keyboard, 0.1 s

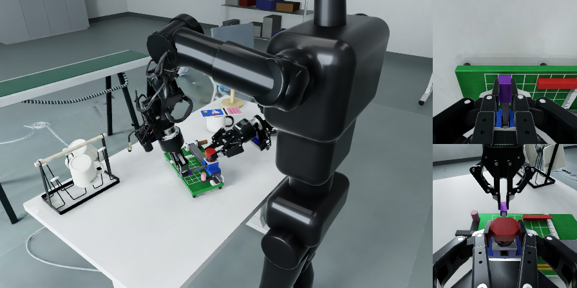R -20 598 931, -82 38 -42, -46 -2 89, 43. L -110 637 881, 22 97 13, -47 -1 88, 16. Camera 704, 0 52 86, 100 0 0

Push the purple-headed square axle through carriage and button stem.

R> x43 L> d2 w1 x16
